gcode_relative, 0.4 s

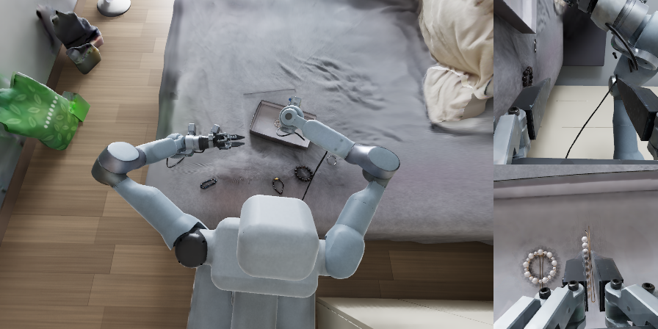R 642 -108 58, 47 -12 -87, -23 -97 1, 8. L 460 114 160, 15 -99 0, 0 0 100, 60. Camera -19 60 1149, 35 2 -94, 9 -100 1

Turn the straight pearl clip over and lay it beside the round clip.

T1 G91 G1 X-0.1 Y0.8 Z-18.0 A0.0 B0.0 C0.0 S2.0
T2 G91 G1 X0.0 Y0.0 Z0.0 A0.0 B0.0 C0.0 S60.5
